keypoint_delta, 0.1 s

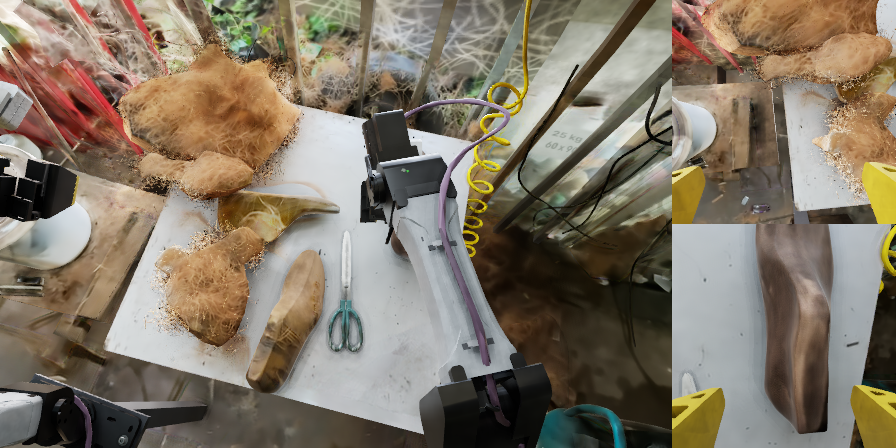R 112 652 297, 19 93 32, 98 -17 -8, 74. L -366 454 251, 16 87 46, 95 0 -31, 94. Camera 762, 0 93 38, 100 0 0

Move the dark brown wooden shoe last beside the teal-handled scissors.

R511499508487500499497503502 L500500500
